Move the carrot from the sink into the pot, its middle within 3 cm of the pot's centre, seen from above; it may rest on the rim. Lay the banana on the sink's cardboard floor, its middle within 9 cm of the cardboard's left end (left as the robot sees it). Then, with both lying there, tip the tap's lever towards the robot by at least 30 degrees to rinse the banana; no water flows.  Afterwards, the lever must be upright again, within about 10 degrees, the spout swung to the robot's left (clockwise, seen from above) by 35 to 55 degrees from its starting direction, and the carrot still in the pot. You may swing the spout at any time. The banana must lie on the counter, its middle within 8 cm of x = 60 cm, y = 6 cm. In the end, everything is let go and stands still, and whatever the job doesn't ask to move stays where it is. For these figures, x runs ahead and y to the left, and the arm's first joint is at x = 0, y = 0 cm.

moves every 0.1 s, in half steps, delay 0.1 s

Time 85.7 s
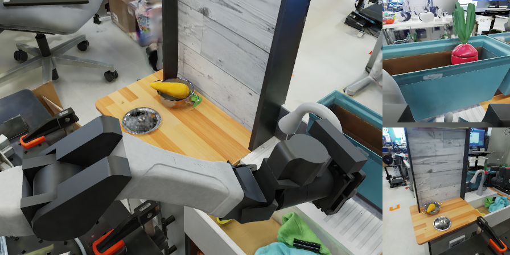C545 R574635346589524539540501408033

R504482501
R504486501
R502488499
R502488499
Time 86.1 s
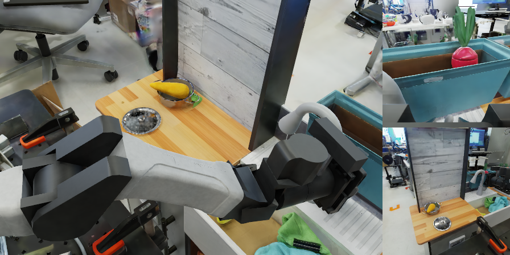C545 R575633347589522539540501408033

R502490499
R502490499
R502490499
R502490499
R502494499
hold
R498506499
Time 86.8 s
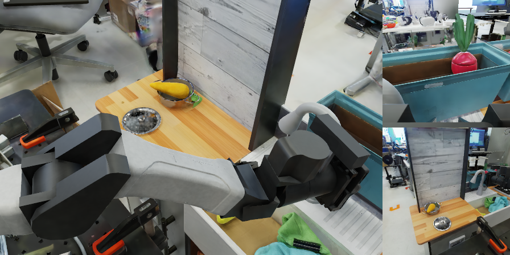C545 R575631347589521540540501408033

R498508499
R498508499
R498508499
R498508499
R498508499
R498508499
R504484501499500498500
R509460502501500496500
R511442503502500493500
R514430505504500491500
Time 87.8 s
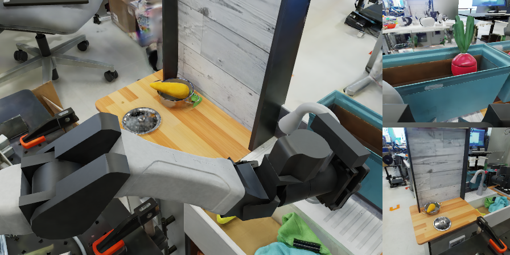C545 R576631347590520540540501408033

R506438500502500493500
R497458497
R481482491499500502500
R471494485497500505500
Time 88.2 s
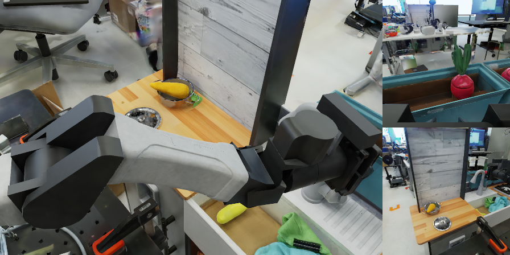C545 R577620347590516540540500408033

R459500480498500507500
R454492477498500507500
R449488481496498509518
R446486486494494510518
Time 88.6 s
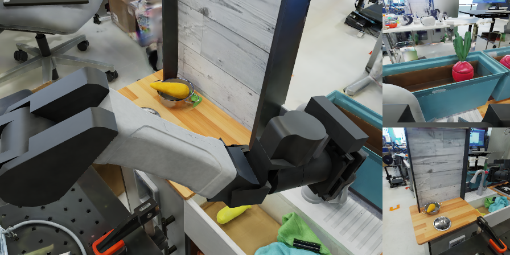C545 R568622345588525540540502409038

R438496494492490517508
R430512501490486524500
R445520503491488519500
R434540508489488528500
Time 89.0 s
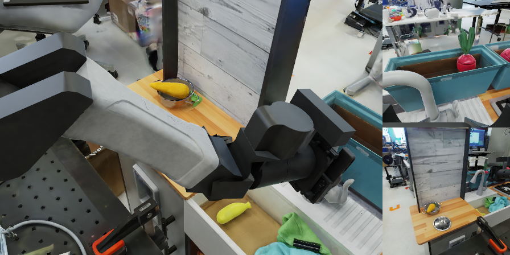C545 R559619344585532542544503410052

R420558510485486535500
R423560507485486535500
R416562513483484538500
R410560519484482540500
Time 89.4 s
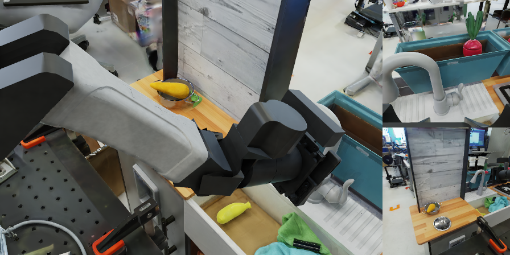C545 R551622343579543544547504412052

R418554519487484535500
R420566520485484537500
R420580518486484539500
R423586513485484542500
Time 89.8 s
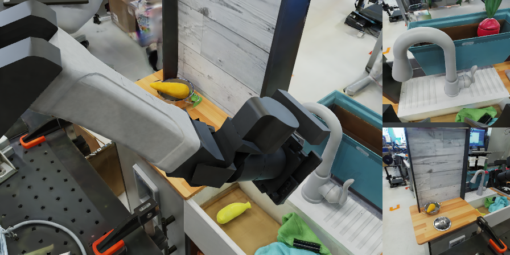C545 R542627345569555547552507415052

R426598516485482542500
R428608518483482544500
R433616521485482542500
R428630518483484544500
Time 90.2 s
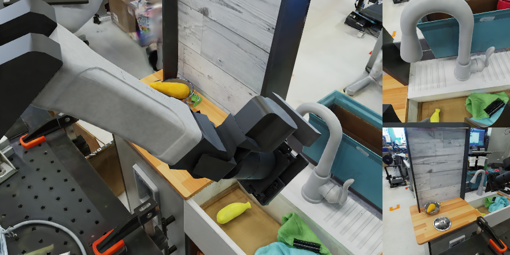C545 R536632348558566548556511418052

R420638512484484546500
R423628507483486542500
R431612505485488537500
R443592503488490530500
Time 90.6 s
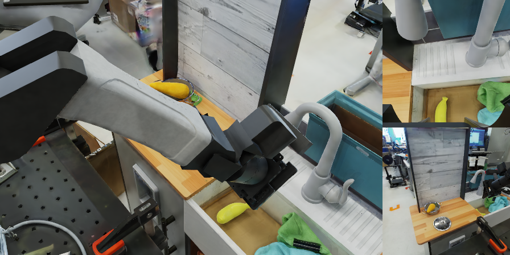C545 R530643350546575548558515420052

R451582503489490526500
R453576503490490524500
R453578503490492524500
R451580503490492524500
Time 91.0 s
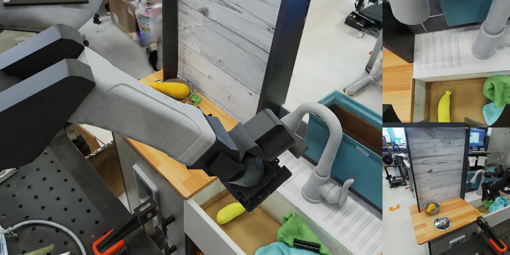C545 R527646351540579547559517421052

R451580503490492524500
R451580503490490524500
R454574500491492521500
R458568499493494519500
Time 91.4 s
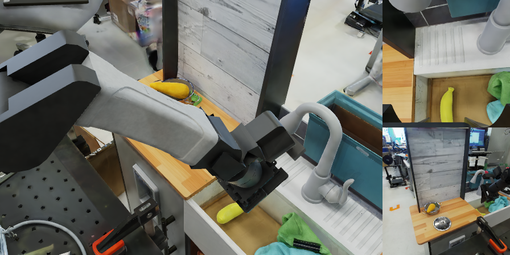C545 R526649352536581547560519422052

R460564497492494517500
R462562498494494516500
R464562497494494514500
R466562497494494514500
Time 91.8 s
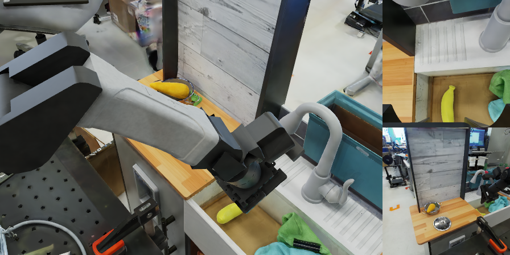C545 R525649352534582547560519422052

R466558497494496514500
R472544497495496512500
R485520498498498507500
hold
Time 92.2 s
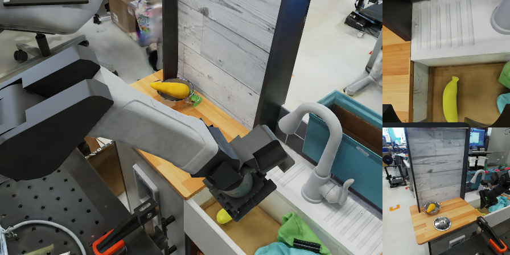C545 R519658351527585545560521423052

R513488503
R513488503
R508492500
R508494500
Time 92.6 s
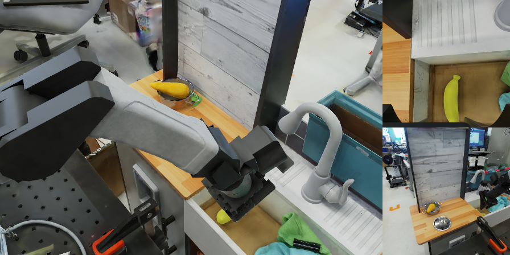C545 R519658352526585545560522423052

R506494500
R508494500
R506494500
R506494500
R506494500
R506494500
R504496501
R503496503
R502496501
hold
